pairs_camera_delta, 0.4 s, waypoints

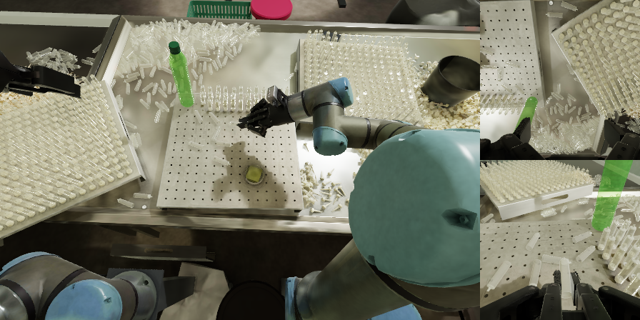R 10 -120 748, -81 15 57, 13 -90 43, 14. L -349 -129 432, 3 -5 100, -100 -3 3, 88. Camera 747, 1 -43 -90

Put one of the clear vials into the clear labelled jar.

R: position x=+138 y=+9 z=-53 rotation rx=-1.6 ry=+9.5 rz=-4.5 grip=-13
